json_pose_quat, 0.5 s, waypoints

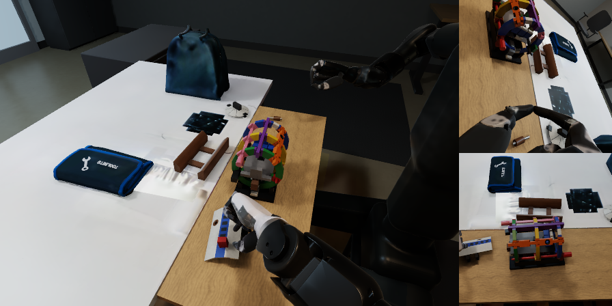R 362 -259 184, 58 68 -45, 71 -16 68, 0, tips 10 99 174, 10 121 182, -6 89 119, -24 94 123, -44 99 121. L 423 293 64, 54 13 -83, 25 -97 1, 28, tips -14 100 176, -12 151 179, 3 103 116, 23 104 115, 41 111 118. Camera 312 608 570, 28 -72 -63, -93 -36 0
{"right": {"position": [0.362, -0.259, 0.184], "rotation": [0.000, -0.549, -0.649, -0.526], "gripper": 0.000, "thumb": [0.010, 0.099, 0.174], "index": [0.010, 0.121, 0.182], "middle": [-0.006, 0.089, 0.119], "ring": [-0.024, 0.094, 0.123], "little": [-0.044, 0.099, 0.121]}, "left": {"position": [0.423, 0.293, 0.064], "rotation": [0.033, -0.949, -0.119, -0.289], "gripper": 0.028, "thumb": [-0.014, 0.100, 0.176], "index": [-0.012, 0.151, 0.179], "middle": [0.003, 0.103, 0.116], "ring": [0.023, 0.104, 0.115], "little": [0.041, 0.111, 0.118]}}

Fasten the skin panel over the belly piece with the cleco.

{"right": {"position": [0.362, -0.260, 0.183], "rotation": [0.000, -0.550, -0.649, -0.526]}, "left": {"position": [0.448, 0.299, 0.034], "rotation": [0.037, -0.947, -0.118, -0.296], "gripper": 0.025}}
